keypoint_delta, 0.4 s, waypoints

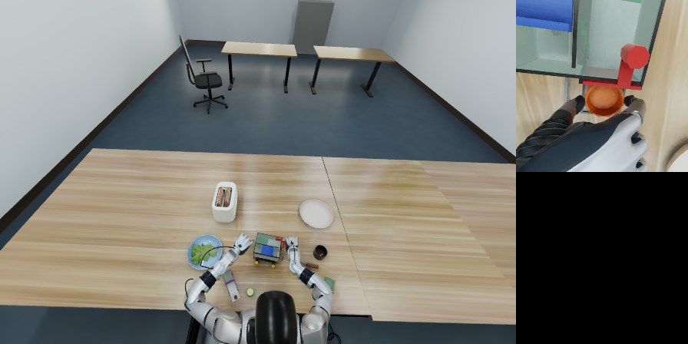R 203 1077 430, 1 100 5, 6 -5 100, 46, tips 10 70 137, 11 130 135, -5 80 89, -20 82 88, -33 86 82. L -20 997 395, 16 97 20, 58 -26 77, 30, tips -5 78 132, -6 122 132, 7 81 87, 20 83 85, 34 87 79. Camera 1147, 2 74 68, 100 -3 0

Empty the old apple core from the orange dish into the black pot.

R501509500499498516497500485t500499500i500500500r500500500 L500500500501499504496501497t500501500i500499500
